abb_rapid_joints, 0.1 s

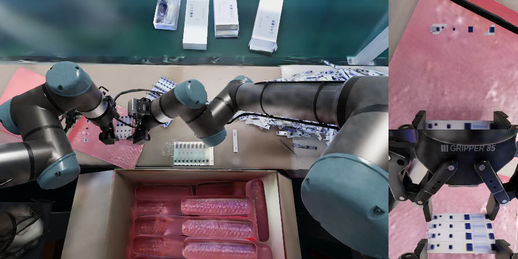R joints 138 -42 91 -174 -59 144, 326 228 35, -4 71 -71, 100 6 0, 80. L joints 32 -85 133 -138 -90 27, 323 276 35, 0 0 -100, 100 9 0, 80. Camera 73 3 745, 33 1 -94, 1 -100 -1
T_ROB_R: MoveAbsJ [138.3,-41.9,90.6,-173.7,-59.5,144.4], vmax, fine, tool0;
T_ROB_R: g_MoveTo 79.9;
T_ROB_L: MoveAbsJ [32.1,-84.8,133.4,-138.5,-90.2,27.3], vmax, fine, tool0;
T_ROB_L: g_MoveTo 79.7;

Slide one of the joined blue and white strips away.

T_ROB_R: MoveAbsJ [138.3,-41.9,90.6,-173.8,-59.4,144.4], vmax, fine, tool0;
T_ROB_R: g_MoveTo 70.5;
T_ROB_L: MoveAbsJ [32.2,-85.0,133.7,-138.4,-89.9,22.5], vmax, fine, tool0;
T_ROB_L: g_MoveTo 70.5;
